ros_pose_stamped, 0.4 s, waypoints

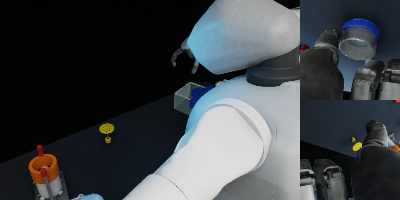R 449 -224 301, -11 16 -98, -98 15 13, 95, tips -67 -39 198, -70 -150 199, -27 -76 98, -7 -80 92, 11 -87 83. L 290 327 31, 2 -17 -98, 99 11 0, 53, tips -53 66 199, -54 132 200, -22 76 100, -3 78 94, 16 85 83. Camera -194 547 797, 63 -56 -55, -66 -75 0
right_pose: {position: {x: 0.4486, y: -0.2238, z: 0.3005}, orientation: {x: -0.645, y: 0.758, z: 0.095, w: 0.009}}
right_gripper: {position: 0.0950}
right_thumb: {thumb_x: -0.0673, thumb_y: -0.0388, thumb_z: 0.1981}
right_index: {index_x: -0.0702, index_y: -0.1502, index_z: 0.1985}
right_middle: {middle_x: -0.0272, middle_y: -0.0755, middle_z: 0.0981}
right_ring: {ring_x: -0.0071, ring_y: -0.0799, ring_z: 0.0924}
right_little: {little_x: 0.0106, little_y: -0.0873, little_z: 0.0832}
left_pose: {position: {x: 0.2896, y: 0.3269, z: 0.0312}, orientation: {x: 0.664, y: 0.742, z: -0.058, w: 0.066}}
left_gripper: {position: 0.0528}
left_thumb: {thumb_x: -0.0529, thumb_y: 0.0665, thumb_z: 0.1993}
left_index: {index_x: -0.0542, index_y: 0.1317, index_z: 0.2000}
left_middle: {middle_x: -0.0221, middle_y: 0.0758, middle_z: 0.0997}
left_ring: {ring_x: -0.0027, ring_y: 0.0777, ring_z: 0.0944}
left_little: {little_x: 0.0157, little_y: 0.0847, little_z: 0.0832}

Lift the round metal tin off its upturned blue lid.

right_pose: {position: {x: 0.4485, y: -0.2239, z: 0.3008}, orientation: {x: -0.645, y: 0.758, z: 0.096, w: 0.009}}
left_pose: {position: {x: 0.2898, y: 0.3259, z: 0.0499}, orientation: {x: 0.669, y: 0.738, z: -0.058, w: 0.065}}
left_gripper: {position: 0.0374}
left_thumb: {thumb_x: -0.0529, thumb_y: 0.0662, thumb_z: 0.1993}
left_index: {index_x: -0.0540, index_y: 0.1313, index_z: 0.2000}
